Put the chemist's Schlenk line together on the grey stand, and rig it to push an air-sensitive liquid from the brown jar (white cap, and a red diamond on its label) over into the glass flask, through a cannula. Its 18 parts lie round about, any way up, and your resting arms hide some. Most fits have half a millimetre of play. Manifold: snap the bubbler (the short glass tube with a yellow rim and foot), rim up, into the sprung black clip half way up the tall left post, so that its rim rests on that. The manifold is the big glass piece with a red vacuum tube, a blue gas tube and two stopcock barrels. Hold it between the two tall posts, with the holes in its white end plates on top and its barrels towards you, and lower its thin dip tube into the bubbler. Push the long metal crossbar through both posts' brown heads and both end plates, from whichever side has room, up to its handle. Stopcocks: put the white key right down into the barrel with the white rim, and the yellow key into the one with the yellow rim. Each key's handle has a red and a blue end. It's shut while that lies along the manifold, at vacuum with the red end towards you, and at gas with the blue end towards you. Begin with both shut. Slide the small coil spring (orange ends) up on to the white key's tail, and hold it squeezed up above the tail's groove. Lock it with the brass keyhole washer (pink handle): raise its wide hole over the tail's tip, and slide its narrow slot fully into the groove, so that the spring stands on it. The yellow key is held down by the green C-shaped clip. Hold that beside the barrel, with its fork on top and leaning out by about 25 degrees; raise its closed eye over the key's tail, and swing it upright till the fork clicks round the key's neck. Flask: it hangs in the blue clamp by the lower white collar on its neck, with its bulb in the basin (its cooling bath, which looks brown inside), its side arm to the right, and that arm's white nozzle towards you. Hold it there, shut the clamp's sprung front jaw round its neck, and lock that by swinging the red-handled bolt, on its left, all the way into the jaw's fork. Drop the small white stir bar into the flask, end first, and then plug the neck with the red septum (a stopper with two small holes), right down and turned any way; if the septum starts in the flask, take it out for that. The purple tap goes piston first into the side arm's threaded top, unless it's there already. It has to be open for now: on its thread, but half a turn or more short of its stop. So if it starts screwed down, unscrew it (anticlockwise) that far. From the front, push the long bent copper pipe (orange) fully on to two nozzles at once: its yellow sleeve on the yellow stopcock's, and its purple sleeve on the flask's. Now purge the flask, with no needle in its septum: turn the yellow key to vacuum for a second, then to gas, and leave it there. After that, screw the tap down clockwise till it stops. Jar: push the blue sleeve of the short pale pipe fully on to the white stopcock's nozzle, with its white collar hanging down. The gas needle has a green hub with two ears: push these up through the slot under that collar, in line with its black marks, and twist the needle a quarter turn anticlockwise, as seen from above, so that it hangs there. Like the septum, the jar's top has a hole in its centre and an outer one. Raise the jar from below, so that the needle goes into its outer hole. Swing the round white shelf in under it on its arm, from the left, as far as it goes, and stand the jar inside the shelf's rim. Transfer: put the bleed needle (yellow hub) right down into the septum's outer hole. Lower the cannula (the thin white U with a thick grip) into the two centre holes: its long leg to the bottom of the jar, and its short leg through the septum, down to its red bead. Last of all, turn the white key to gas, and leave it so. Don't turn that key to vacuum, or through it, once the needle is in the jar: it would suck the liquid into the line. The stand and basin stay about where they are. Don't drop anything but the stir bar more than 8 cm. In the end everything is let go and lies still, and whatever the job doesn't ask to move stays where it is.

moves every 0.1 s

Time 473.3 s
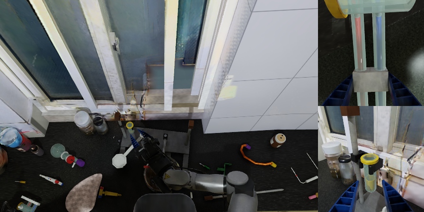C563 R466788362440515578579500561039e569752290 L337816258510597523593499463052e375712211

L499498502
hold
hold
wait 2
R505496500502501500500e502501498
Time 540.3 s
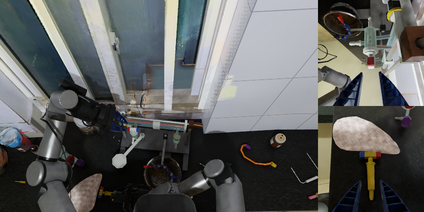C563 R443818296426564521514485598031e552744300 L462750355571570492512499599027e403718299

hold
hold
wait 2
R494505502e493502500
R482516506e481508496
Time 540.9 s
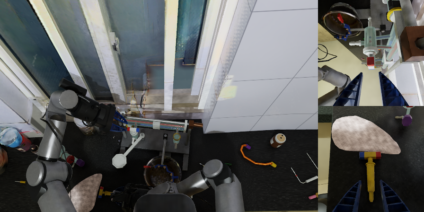C563 R442819296426564520514486598031e551744300 L462750355571570492512499599027e403718299

R474523508e473513492
R479520506e477512492
R491510503e489506495
R498503501
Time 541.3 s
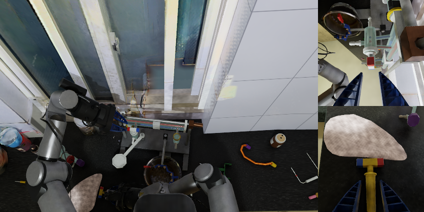C563 R434826298426564520514485598031e543748298 L462750355571570492512499599027e403718299

hold
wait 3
R498502500
R496504501
R496505501
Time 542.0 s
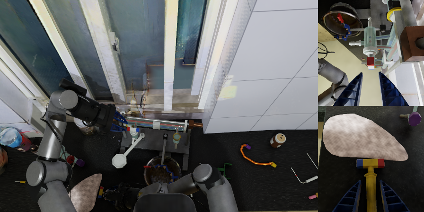C563 R433827298426564520514485598031e542748297 L462750355571570492512499599027e403718299

R496505502499500500500
R497503501
Re502504497
R500499500500499500469e503504497
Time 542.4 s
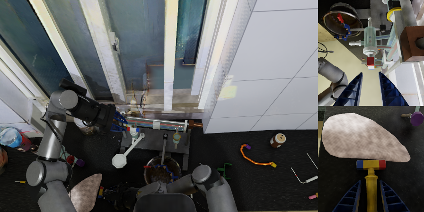C563 R432828298426564520514486598031e541749296 L462750355571570492512499599027e403718299

R501500501499500500469
R501500502500501500483
R501500501501501500485
R500500499500500500485
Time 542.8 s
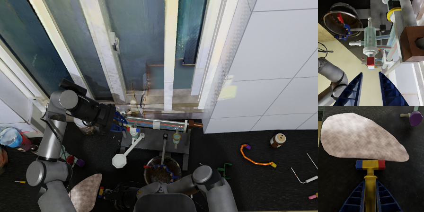C563 R432828299426564520514486598016e542749296 L462750355571570492512499599027e403718299

R500500499499500500485
R500486500
R500471501
R498466501
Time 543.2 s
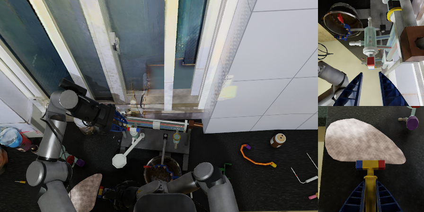C563 R432821298427565519515487598016e543746299 L462750355571570492512499599027e403718299

R499470501
R499483501
R499493502
hold
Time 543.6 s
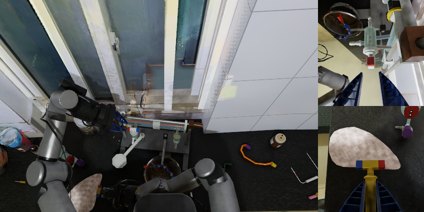C563 R432816299426565519514487598016e543742301 L462750355571570492512499599027e403718299

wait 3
R500498501e502500500
R500495502499500503490e506500500
R500490504497500505490e511499501
R502486506496499507490e516498501
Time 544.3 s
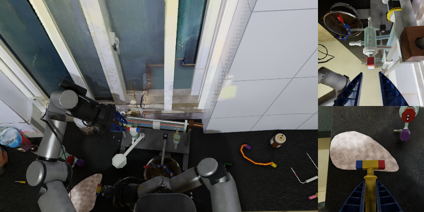C563 R432813300423561517514490599016e546742301 L462750355571570492512499599027e403718299

R502479508495499510490e521497501
R504475511494499511490e525496500
R506468513494499512490e528495499
R510462515495499514490e532493498
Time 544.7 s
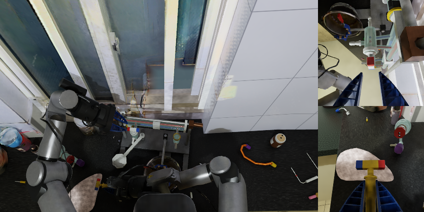C563 R433800304413549510512501599016e557740302 L462750355571570492512499599027e403718299

R514457514496498516490e535492496
R519453514496497516490e537491494
R523449513497496516490e537489492
R527444512499496517490e538487490
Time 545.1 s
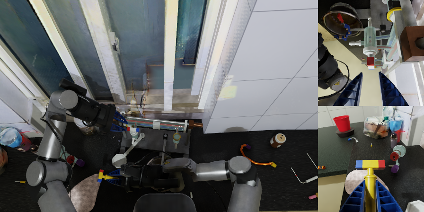C563 R441779309404527502505509599016e572735300 L462750355571570492512499599027e403718299

R532443508500495516490e537486488
R536444503501494515490e536484486
R538445499502493514490e534484484
R540448494503493513490e532483483
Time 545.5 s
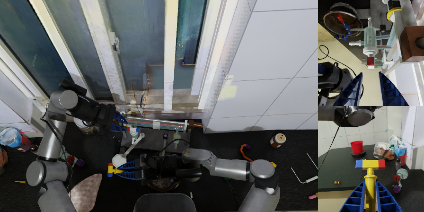C563 R455756309400505492492508599016e586728295 L462750355571570492512499599027e403718299

R541451490504493512490e530482482
R541455486504492510490e527482481
R539460484505492509490e524483482
R536465482505492507490e520484483
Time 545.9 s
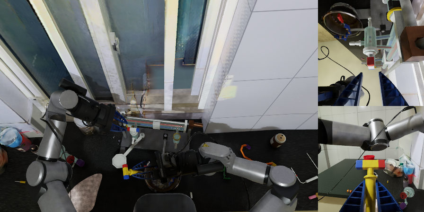C563 R470739304402492481480501598016e596722289 L462750355571570492512499599027e403718299

R532471481504493506490e517485484
R527476483503494505490e514487486
R522482485503495503490e510489489
R516487489502496502490e507492491
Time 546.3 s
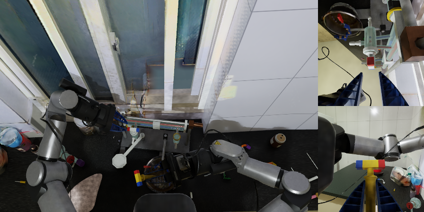C563 R482728297405486471471494596016e602716283 L462750355571570492512499599027e403718299

R510493493e504496495
R504498498e502499498
hold
hold
